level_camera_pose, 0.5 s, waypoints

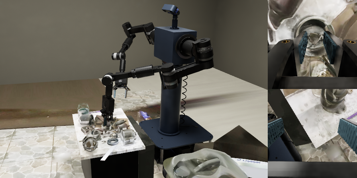R -110 787 1949, -7 84 -53, -96 8 26, 83. L -186 859 1633, -10 100 1, -57 -6 82, 28. Camera 894, 0 34 94, 100 0 0
R472697737493584447404508526083 L453715658490600501443494582028

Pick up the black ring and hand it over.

R474694736494583444402507520084 L453710658490600500443494582028
